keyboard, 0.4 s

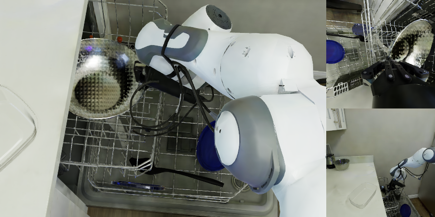R -16 1085 454, -47 87 -11, -88 -45 17, 8. Camera 852, 3 94 34, 100 -4 0

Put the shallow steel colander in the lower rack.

> d40 r50 w1 i7 l3 x8
